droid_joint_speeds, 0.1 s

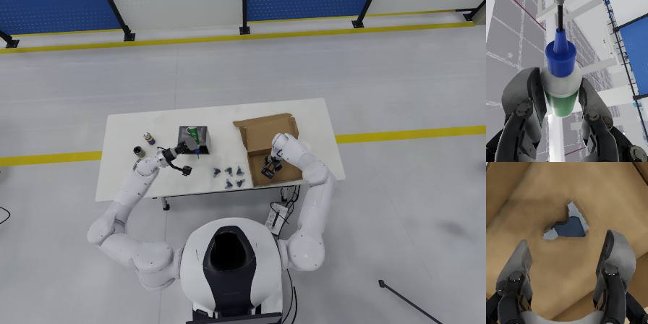R joints 5 -63 -42 -56 -105 -45 -48, 464 -233 54, -20 20 -96, 65 76 2, 73. L joints 36 -33 -32 -88 130 32 34, 509 138 384, 37 -92 15, 50 6 -86, 36. Camera 2 -45 1335, 38 -3 -93, -8 -100 -1

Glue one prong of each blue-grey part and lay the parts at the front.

[0.02, -0.07, -0.07, 0.03, -0.03, 0.03, -0.03, 0.39, 0.00, 0.00, 0.00, 0.00, 0.00, 0.00, 0.00, 0.81]
